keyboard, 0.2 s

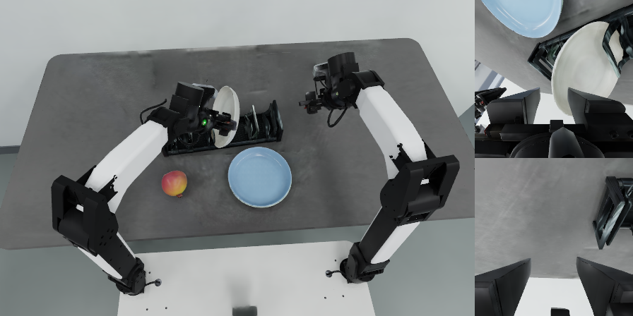R 244 684 543, -8 87 49, -99 0 -16, 50. L -27 679 478, 58 68 45, -80 35 50, 39. Camera 859, 0 88 47, 100 0 0

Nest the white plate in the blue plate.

L> d13 f13 w9
